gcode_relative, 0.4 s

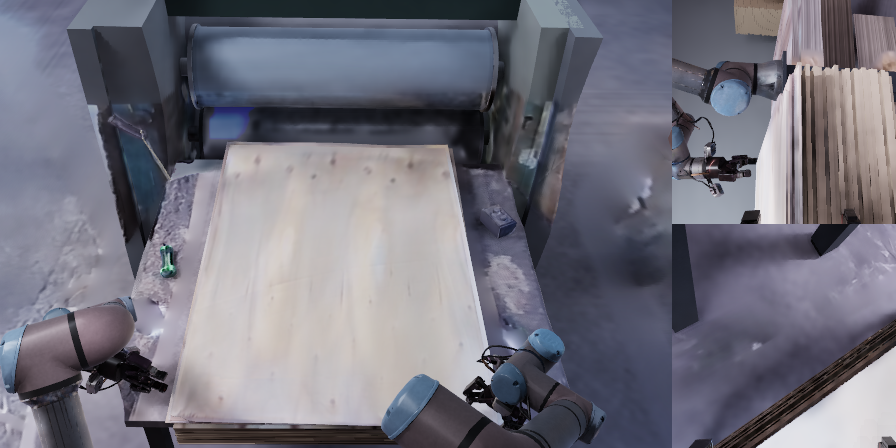R 313 -354 101, 0 30 -95, 53 81 26, 88. L 423 451 91, -28 -95 -12, 1 12 -99, 47. Camera -556 20 1494, 75 -1 -66, 0 -100 1

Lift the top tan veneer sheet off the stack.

T1 G91 G1 X-0.8 Y9.8 Z0.7
T2 G91 G1 X0.0 Y0.0 Z0.0 A0.0 B0.0 C0.0 S46.2
